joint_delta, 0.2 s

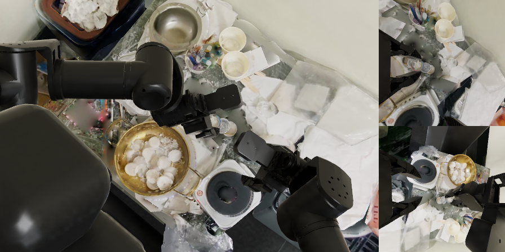R joints -52 -56 85 -104 -8 26 49, 356 -179 134, -7 35 -93, 98 18 0, 56. L joints -30 13 -57 -83 57 64 31, 392 -30 61, 29 -22 -93, -61 -79 0, 38. Camera 133 -174 1351, 16 14 -98, 64 -77 0

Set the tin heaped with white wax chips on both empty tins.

R500500500500500500500501 L498495488521486481485495
